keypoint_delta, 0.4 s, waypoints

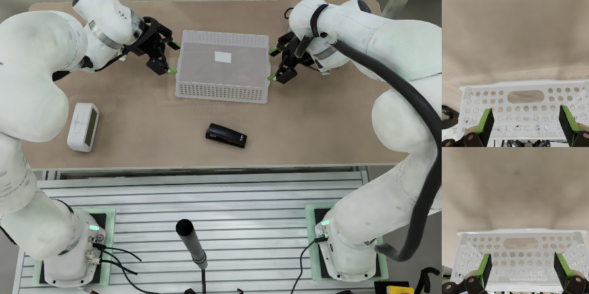R 153 1040 655, -57 82 5, -9 1 -100, 82. L -134 1040 679, 63 78 -5, 8 0 100, 82. Camera 1085, 0 94 35, 100 0 0

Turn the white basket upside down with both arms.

R508484499497500494498499503 L493487500502499498503498498
